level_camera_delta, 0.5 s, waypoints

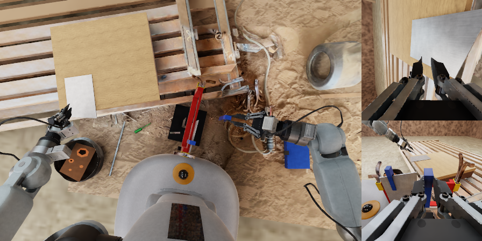R 163 723 68, -95 21 23, 24 -1 97, 14. L -450 862 125, 2 62 79, 18 77 -61, 14. Camera 1233, 0 100 8, 100 0 0

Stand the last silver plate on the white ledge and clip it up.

R500500500500500500486 L520519439536497505510
